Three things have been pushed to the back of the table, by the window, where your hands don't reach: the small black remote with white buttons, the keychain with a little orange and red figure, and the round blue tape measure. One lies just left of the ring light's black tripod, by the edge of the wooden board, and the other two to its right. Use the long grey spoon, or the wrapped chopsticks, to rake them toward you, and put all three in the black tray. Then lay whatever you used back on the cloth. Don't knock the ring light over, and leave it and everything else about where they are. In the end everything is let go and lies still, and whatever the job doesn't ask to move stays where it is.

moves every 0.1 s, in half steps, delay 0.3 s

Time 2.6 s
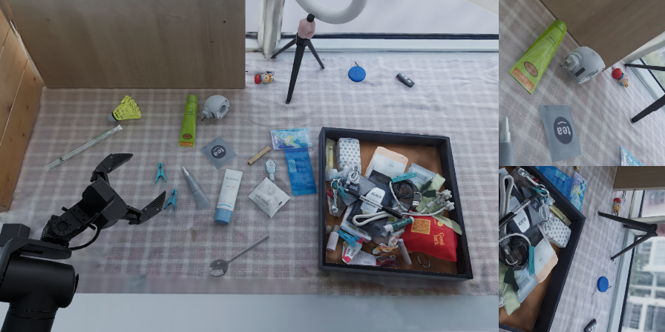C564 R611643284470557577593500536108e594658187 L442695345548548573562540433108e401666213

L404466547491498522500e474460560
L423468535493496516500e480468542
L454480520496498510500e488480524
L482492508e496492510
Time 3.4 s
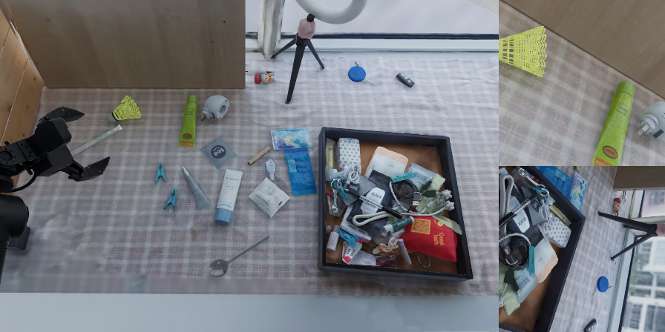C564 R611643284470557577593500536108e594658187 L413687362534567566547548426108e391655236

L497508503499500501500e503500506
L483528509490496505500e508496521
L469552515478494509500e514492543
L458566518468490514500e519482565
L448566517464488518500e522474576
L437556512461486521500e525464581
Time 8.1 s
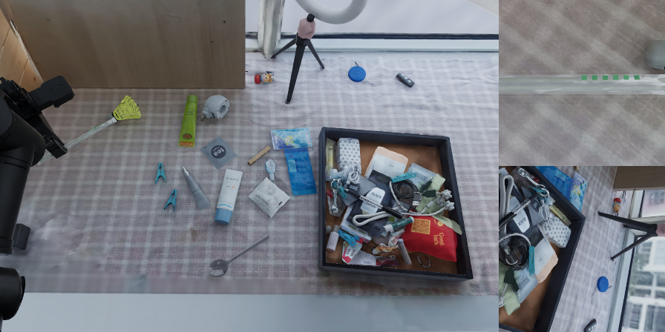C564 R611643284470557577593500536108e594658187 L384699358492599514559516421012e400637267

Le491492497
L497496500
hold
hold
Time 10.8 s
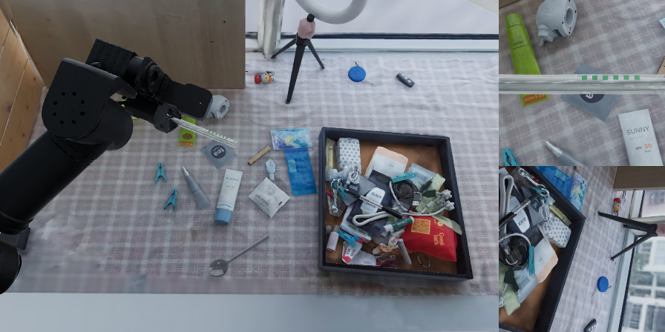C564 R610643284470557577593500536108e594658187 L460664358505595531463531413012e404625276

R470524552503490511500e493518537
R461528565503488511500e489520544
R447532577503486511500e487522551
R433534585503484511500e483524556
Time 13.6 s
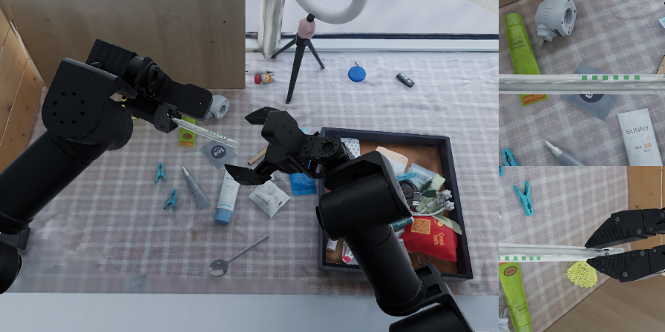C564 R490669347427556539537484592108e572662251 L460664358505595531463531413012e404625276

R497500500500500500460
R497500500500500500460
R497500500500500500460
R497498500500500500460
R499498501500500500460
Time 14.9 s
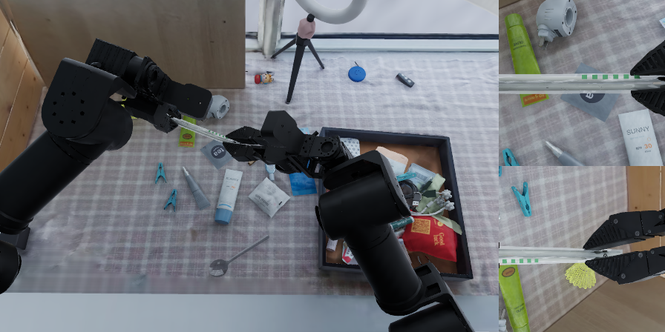C564 R489669347427556539537484592012e572662251 L460664358505595531463531413012e404624276

L500502500500500500540
L500500500500500500540
L500500500500500500540
L500500500500500500540
L500500500500500500540
L500500503500500500536
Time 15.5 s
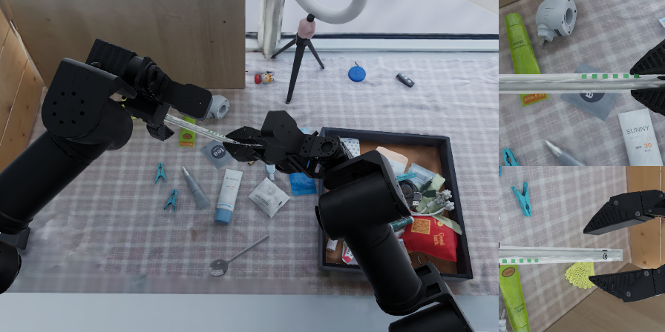C564 R489669347427556539537484592012e572662251 L460664358505595531463531413053e404624276

L500500503501500499523
L499500501501500499512
hold
hold
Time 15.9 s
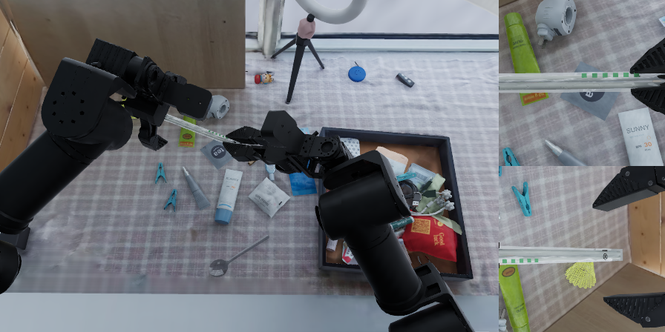C564 R489669347427556539537484592012e572662251 L460664358505595531463531413100e404624276

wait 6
R502498507504500498490e501498501
R509494525514498488490e509492511
R523490549528498477490e516480524
R536482570540496463490e529470533
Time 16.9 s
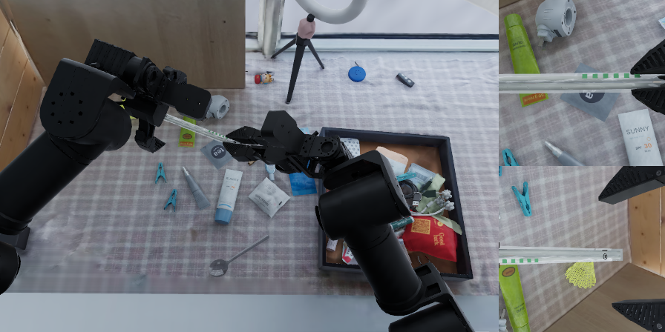C564 R489668348427556539537483592012e573661252 L460664358506595532463531413108e404625276

R546478585548492452490e535460541
R552472590553488443490e540450545
R561470590556484435490e545444545
R571472588557482425490e548438542
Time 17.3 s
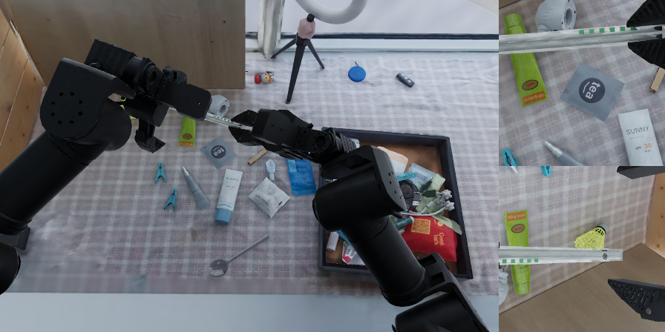C564 R493665359437558551529457585012e576657256 L460664358506595532463531413108e404625276

R580478584554482419490e549434538
R590486577547482418490e549432532
R603494569539484418490e546434527
R612500562530486421490e543438519
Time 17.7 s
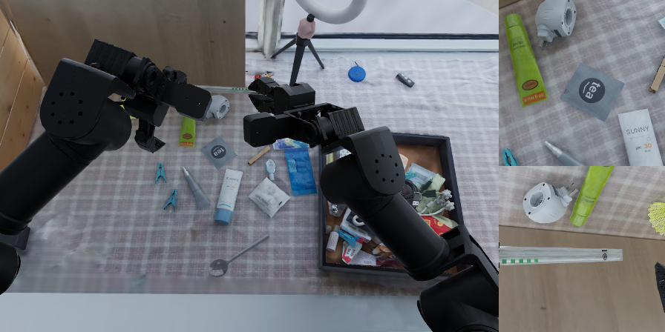C564 R507658378462558571481419556012e585645265 L460664358506595532463531413108e404625276

R613504552522490427490e539444514
R607504541517494439490e533452509
R589504528510496454490e526464505
R561504517503500473490e516478501
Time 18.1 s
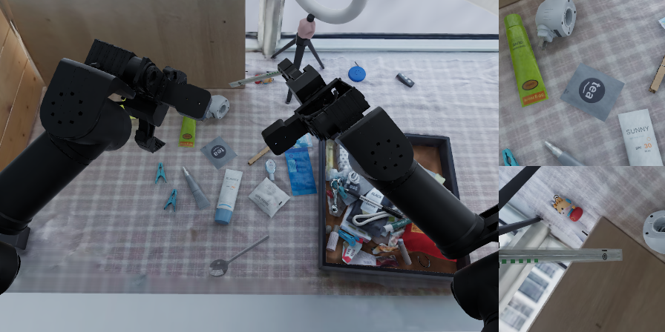C564 R523658389482556581437430534012e592635270 L460664358506595532463531413108e404625276

R533500509502502489490e508490500
R514500502
R510502501
R511500502
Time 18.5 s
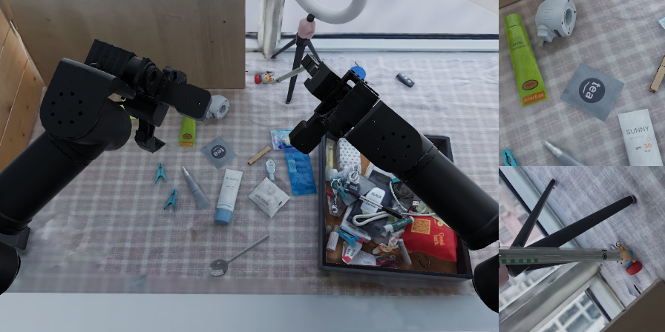C564 R537659394495553584419448528012e596629271 L460664358506595532463531413108e404625276

R510500501
R510500501
R510500501
R510500501
R510500501
R510498501
R506498500
hold
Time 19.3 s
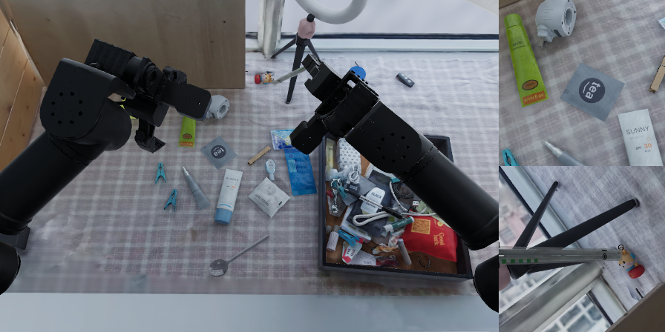C564 R538659394496553585419449528012e596629271 L460664358506595532463531413108e404625276

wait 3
R493496510503496497490e493496507
R471488533510488487490e475492521
R442480558516476474490e447486538
R410480569517466464490e424480552
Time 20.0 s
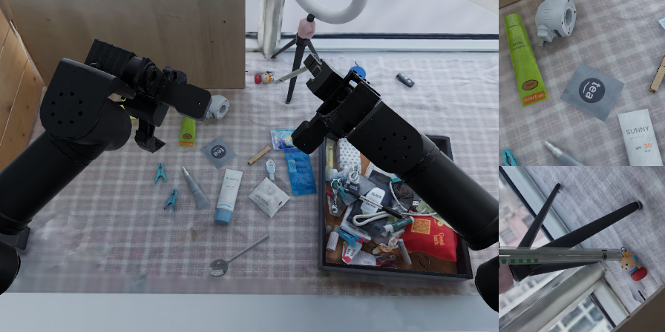C564 R538659395496553585419449528012e595628272 L460664358506595532463531413108e404625276

R406488568516464457490e411470554
R410498555508464453490e407462549
R426510538503468453490e412460541
R448510526499476463490e429464529
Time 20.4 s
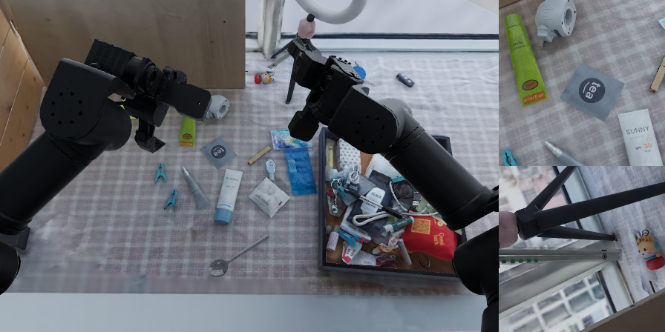C564 R525656408489543589405470503012e584624279 L460664358506595532463531413108e404625276

R469510512498486476490e452474518
R483500506500494492490e478488506
R489500500
R491502497
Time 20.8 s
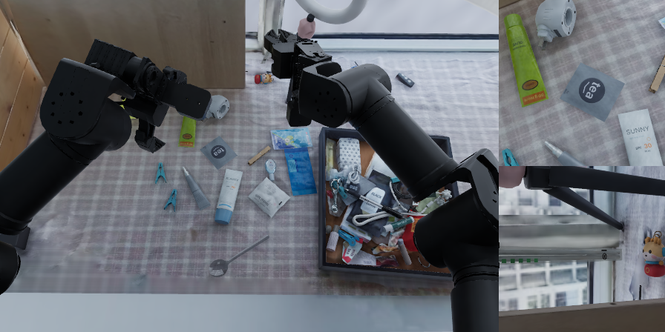C564 R516658414486546588401495486012e571618285 L460664358506595532463531413108e404625276

R490502496
R490502496
R491504497
R491504497
R491504497
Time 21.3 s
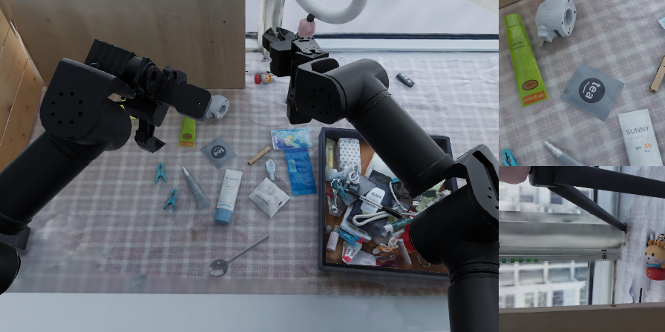C564 R515657414485546588401498485012e570617286 L460664358506595532463531413108e404625276

R491504497
R491504497
R491504497
R494502497
R496502499
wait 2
R496512499
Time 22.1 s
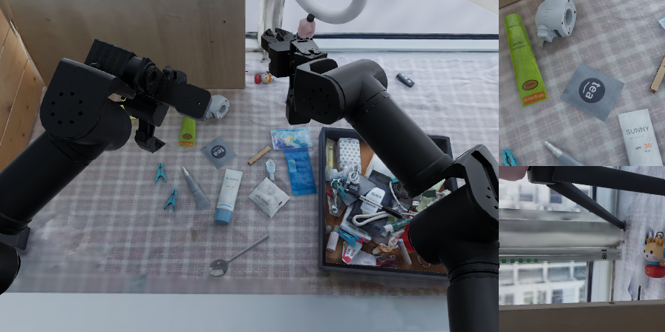C564 R515658414485546587401498484012e569617286 L460664358506595532463531413108e404625276

R494522497
R493528496
R493530496
R494528495
R496526493
R498516487
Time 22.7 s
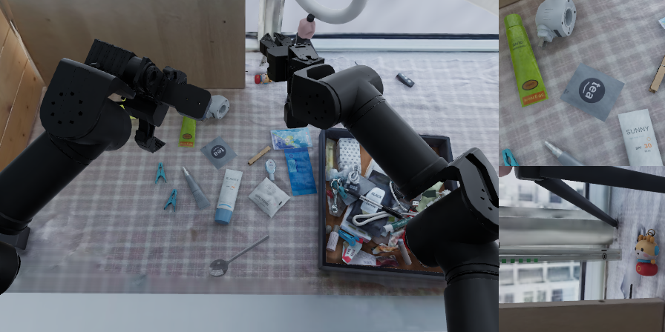C564 R514662414485546587401497484012e569619286 L460664358506595532463531413108e404625276

R499508480497500500490
R509502476
R515500473
R511502480
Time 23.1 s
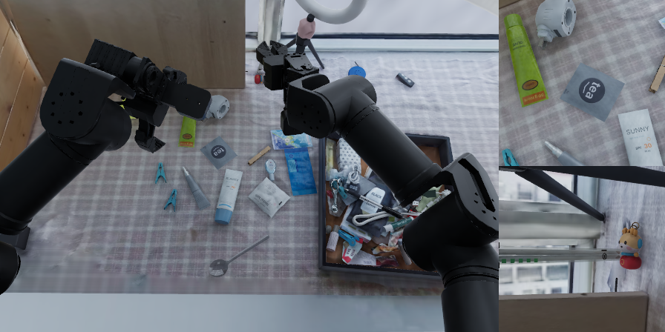C564 R512666411484547587401497484012e570622285 L460664358506595532463531413108e404625276

R511502480
R511500474497502500490
R509502481
R509500481
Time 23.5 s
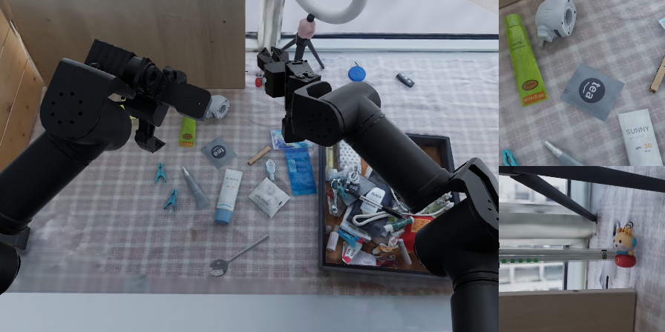C564 R513666407485547587401497484012e574623283 L460664358506595532463531413108e404625276

R512500476499500499490
R512502481
R511500480499500499490
R511500474496502499490
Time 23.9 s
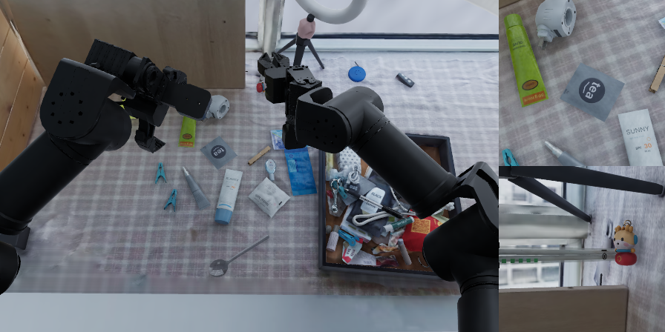C564 R513666402485548586401497484012e577625282 L460664358506595532463531413108e404625276

R509500478
R509498478
R512500476
R511502480
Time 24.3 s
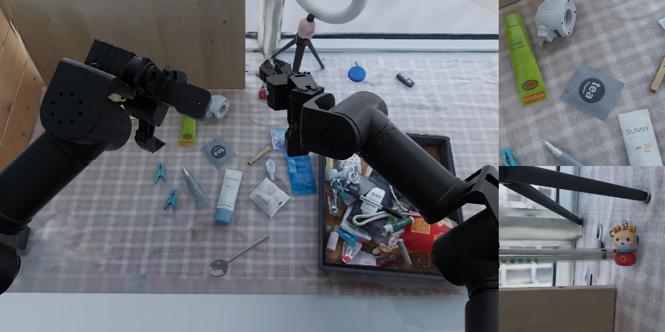C564 R514666398486550585401498485012e581625280 L460664358506595532463531413108e404625276

R509500478497500500490
R511500474496502499490
R511498480
R509500478
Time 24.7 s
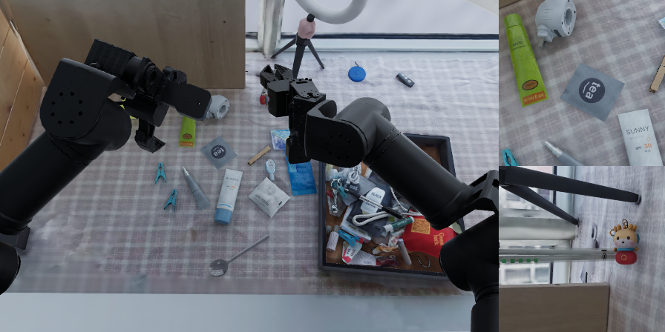C564 R514666393485551585401498484012e584626279 L460664358506595532463531413108e404625276

R512500476499500499490
R511502477
R508496488
R507496496
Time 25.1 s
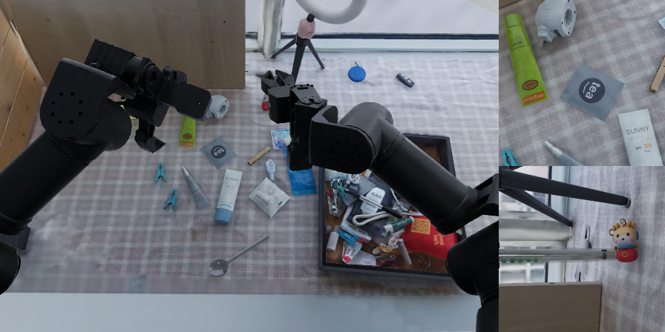C564 R515665389486552584401498485012e586627277 L460664358506595532463531413108e404625276

R509484503
R509474505
R509474508
R509476505
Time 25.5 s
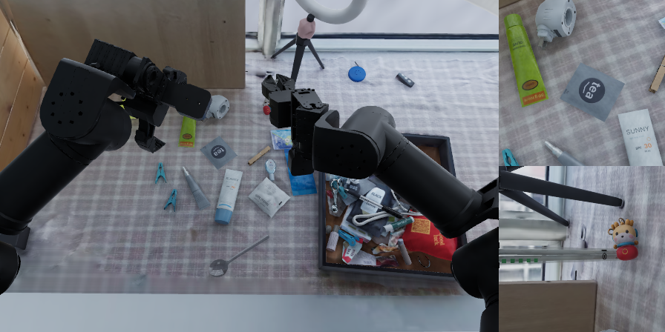C564 R515665386486553584401498485012e588627276 L460664358506595532463531413108e404625276

R507474501
R506470503
R504468501
R504468501
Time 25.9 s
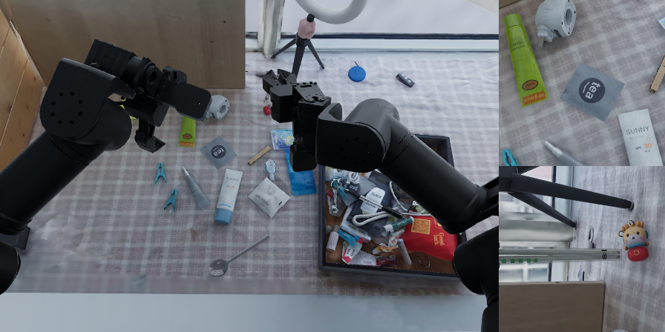C564 R515660387486553584401498485012e588625277 L460664358506595532463531413108e404625276

R504470501
R506482503
R504492501
R506498500
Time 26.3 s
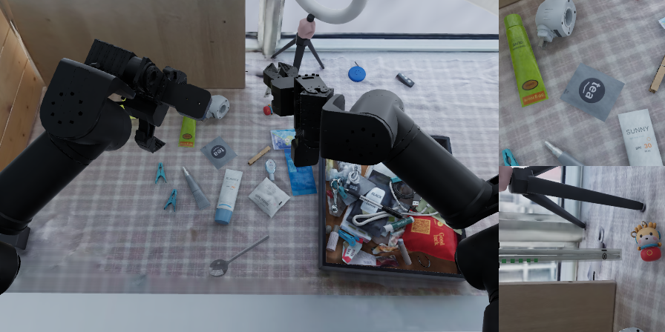C564 R515655387486553584401498485012e588623278 L460664358506595532463531413108e404625276

R504498501
R504498501
R506498500
R506498500
R506498500
R504498501
R506498500
R504498501
R504498501
R504500501
R521498504497500503490e510500495
R567496508493498507490e535502481
R630492510490496513490e564506461
R677486502491498516490e580506444
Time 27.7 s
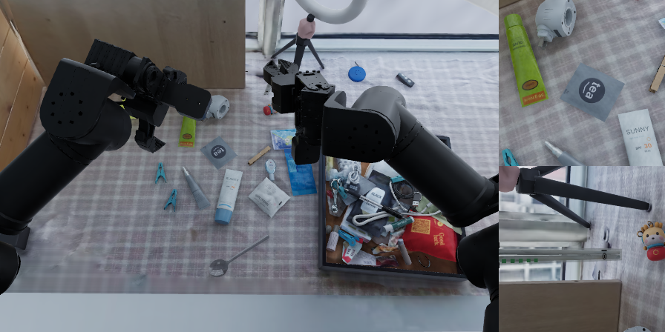C564 R515653387486553584401498484012e589622278 L460664358506595532463531413108e404625276

R692482486489500514490e582502440
R668482474490500513490e569496444
R614484478495502509490e545496460
R553494490e519498482
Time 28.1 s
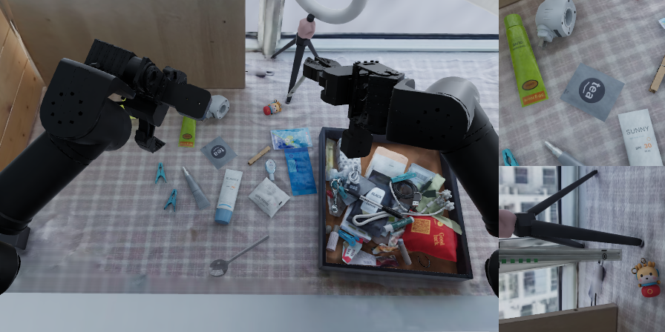C564 R539651386476556579403487479012e600623271 L460664358506595532463531413108e404625276

R514500497
R506502500
R506502500
R506500500
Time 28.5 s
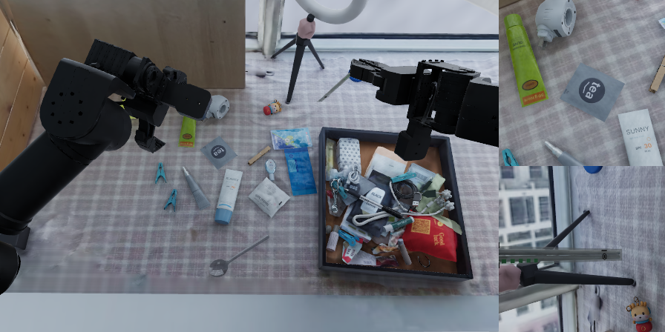C564 R557649383473558577404482480012e608623264 L460664358506595532463531413108e404625276

R506500500
R506500500
R506500500
R506500500
R506500500
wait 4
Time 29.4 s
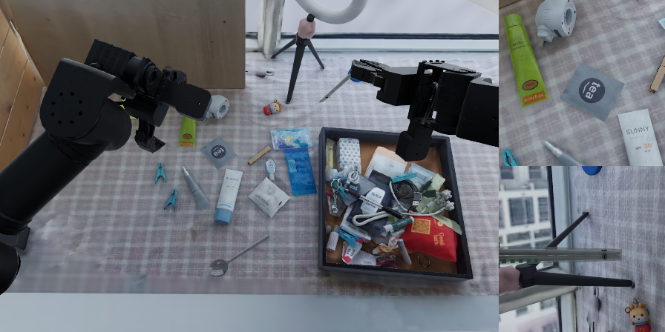C564 R558649383473558577404482480012e608623264 L460664358506595532463531413108e404625276

R506502514501502501490e496500504
R524504547504512501490e482504516
R547510588508522500490e461506532
R550518610511526497490e443508546
R554528614511528494490e432504552
R548534606510526490490e424500552
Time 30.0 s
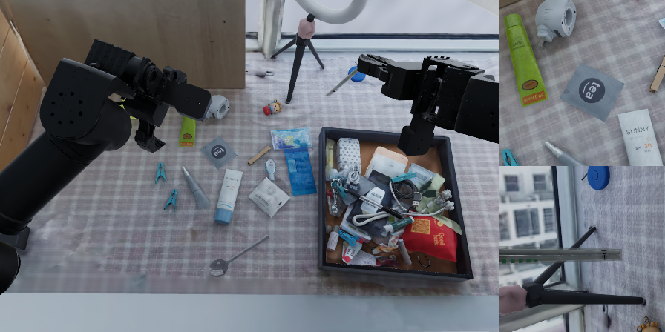C564 R564649390479556580402483486012e606623266 L460664358506595532463531413108e404625276

R538538588508522486490e424496549
R519534567507516484490e429494540
R506526547504508484490e441492530
R494514527504504490490e462494520
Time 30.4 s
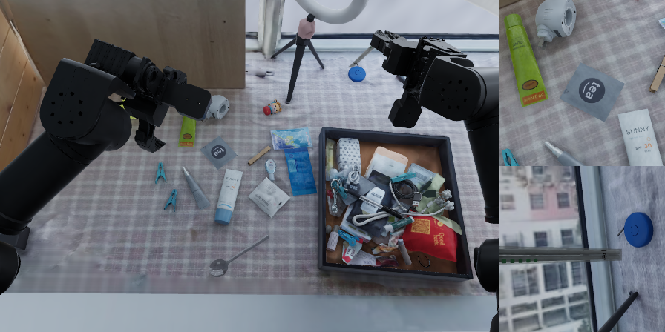C564 R578655412500550587401491505012e594623275 L460664358506595532463531413108e404625276

R489504512e482498508
R487502505
R487500502
R487500502
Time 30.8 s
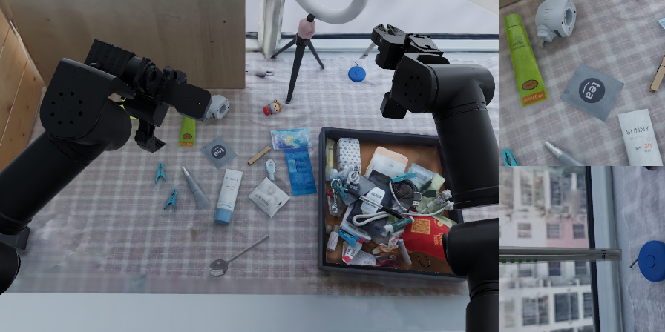C564 R582660420511547588401500512012e584622280 L460664358506595532463531413108e404625276

R487498502
R487500502
R487500502
R487500502
R487500502
R487500502
R490500502
R496498502
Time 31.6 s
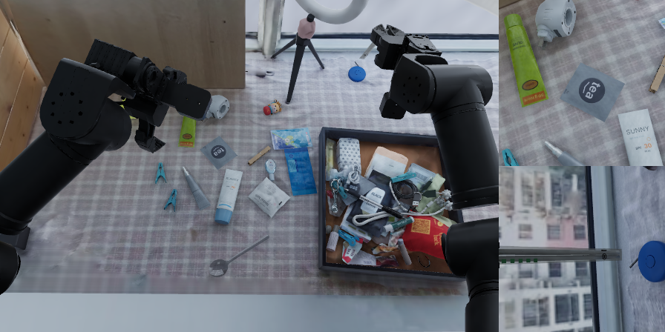C564 R582660420511546588401500512012e584622280 L460664358506595532463531413108e404625276

hold
hold
R497512500
R497522500
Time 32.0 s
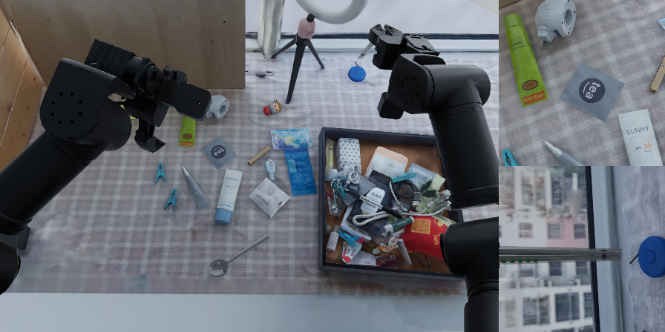C564 R581660420510546588401500512012e583623280 L460664358506595532463531413108e404625276

R497532497
R497532497
R497524489
R497516483497498500490
R501508476
